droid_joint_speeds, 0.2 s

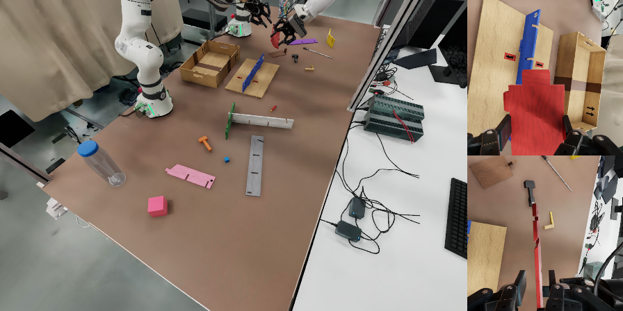R joints 84 22 -18 -101 -48 142 -5, 360 140 296, 67 22 -71, 67 23 70, 32. L joints -12 43 -29 -73 -17 87 37, 440 80 243, -66 -24 -71, -68 -20 70, 64. Camera 852 -1152 858, -30 50 -81, 88 48 -2

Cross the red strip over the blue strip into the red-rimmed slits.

[-0.01, 0.00, 0.01, 0.00, 0.00, -0.01, 0.01, 0.64, -0.01, 0.02, 0.01, 0.04, -0.01, -0.05, 0.00, 0.73]
